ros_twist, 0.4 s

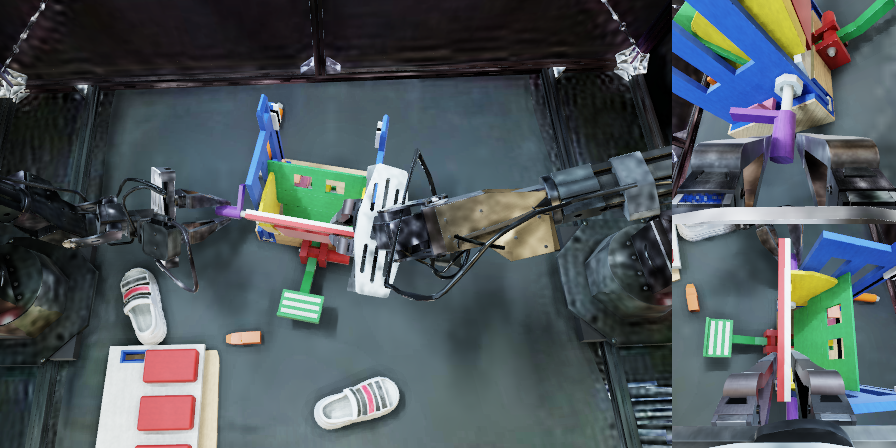R 31 -23 194, 33 44 -84, 94 -21 26, 11. L 122 161 68, 26 -86 -44, -77 9 -63, 17. Camera -231 -17 837, 39 0 -92, -3 -100 -1

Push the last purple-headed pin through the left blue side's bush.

right_twist: {linear: {x: 0.000, y: 0.000, z: 0.000}, angular: {x: 0.00, y: 0.00, z: 0.00}}
right_gripper: {position: 0.000}
left_twist: {linear: {x: -0.003, y: -0.010, z: -0.002}, angular: {x: 0.00, y: 0.00, z: 0.00}}
left_gripper: {position: 0.000}
